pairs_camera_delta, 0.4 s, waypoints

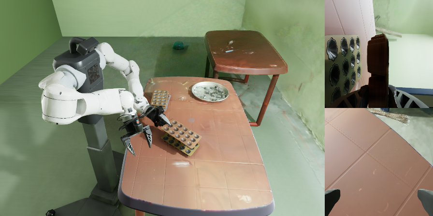R -97 196 1004, 36 93 11, -80 37 -48, 82. L 36 101 1226, 76 47 -45, 8 -75 -65, 17. Camera 903, 0 -80 -60

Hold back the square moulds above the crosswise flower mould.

R: position x=+0 y=+0 z=+0 rotation rx=-0.1 ry=+0.0 rz=+0.0 | L: position x=+2 y=+7 z=+5 rotation rx=+0.9 ry=-0.3 rz=+1.3 grip=-17
